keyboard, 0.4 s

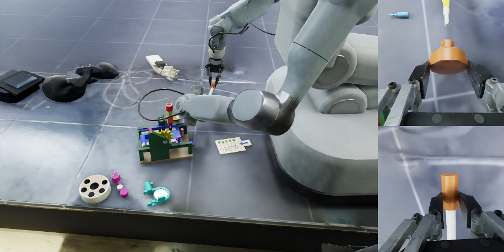R 120 826 1264, -4 100 -4, 97 3 -25, 22. L 57 820 1014, 18 69 70, 97 0 -24, 48. Camera 873, 0 65 76, 100 0 0

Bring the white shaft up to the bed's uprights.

R> a50 r42 s18 i1 q5 j4 x22 L> a7 r33 s56 i1 q5 x45
